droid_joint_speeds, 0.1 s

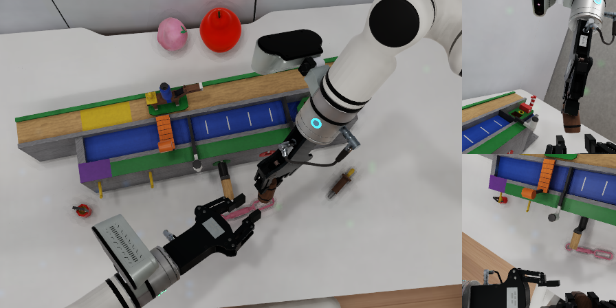R joints 82 79 -145 -60 125 79 17, 296 -25 231, -31 38 -87, 34 -81 -48, 22. L joints -16 -77 168 102 120 -31 -174, 263 14 207, 48 -84 -26, -77 -54 33, 30. Camera 165 48 932, 25 -3 -97, -12 -99 0

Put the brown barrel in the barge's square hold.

[0.07, -0.16, -0.04, -0.04, -0.13, -0.03, 0.14, 1.00, 0.33, 0.51, -0.31, 0.39, 0.19, 0.38, -0.20, 0.52]
